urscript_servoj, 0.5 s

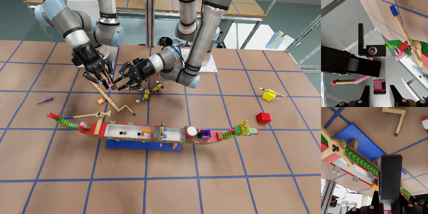R joints 78 -108 144 -156 -53 126, 439 -166 236, 52 51 -69, -76 64 -10, 24. L joints -116 -126 -126 67 62 127, 449 -128 248, 60 -80 -8, 41 39 -82, 30. Camera 816 17 706, -50 7 -86, 2 100 6
servoj([1.3556, -1.8909, 2.5073, -2.7302, -0.9168, 2.1987]) # right
rq_move(185) # right
servoj([-2.0193, -2.1928, -2.1987, 1.1663, 1.0814, 2.2141]) # left
rq_move(170) # left

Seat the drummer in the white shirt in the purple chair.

rq_move(254) # right
servoj([-2.0288, -2.2006, -2.1776, 1.1541, 1.0897, 2.2113]) # left
